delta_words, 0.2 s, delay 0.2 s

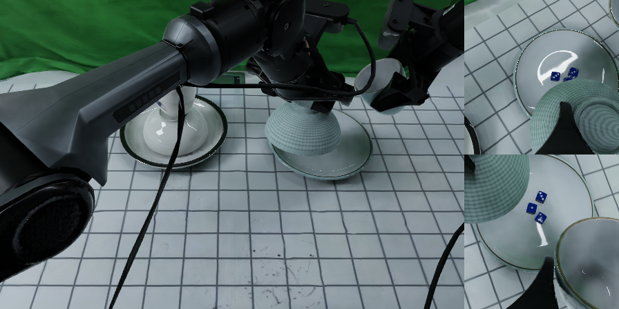R 241 373 485, -37 89 28, 34 -15 93, 73. L 116 358 431, 39 82 42, 81 -10 -58, 49. Camera 505, 1 74 67, 100 -1 0

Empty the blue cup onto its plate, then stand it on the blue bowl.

R right 7 up 11 away 8 cw 4 tipleft 13 close 41 L right 2 down 6 near 1 tipaway 1 cw 1 tipleft 1 close 41
